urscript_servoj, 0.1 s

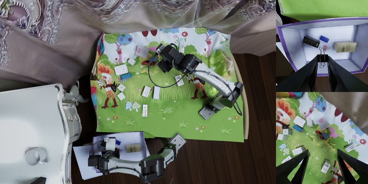R joints 10 101 98 -59 2 6, 427 -126 223, 46 4 -88, 7 -100 -1, 73. L joints 48 114 86 -62 4 90, 258 458 64, 5 -6 -100, -67 -74 2, 28. Camera 335 159 1288, 6 -6 -100, -70 -71 0
servoj([0.1826, 1.7654, 1.7156, -1.0335, 0.0387, 0.1019]) # right
rq_move(64) # right
servoj([0.8357, 1.9956, 1.4956, -1.0881, 0.0753, 1.5696]) # left
rq_move(183) # left

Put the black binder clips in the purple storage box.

servoj([0.2267, 1.8954, 1.8133, -0.9872, 0.0726, 0.1425]) # right
rq_move(81) # right
servoj([0.9331, 2.1001, 1.5516, -1.0565, 0.0811, 1.6500]) # left
rq_move(199) # left
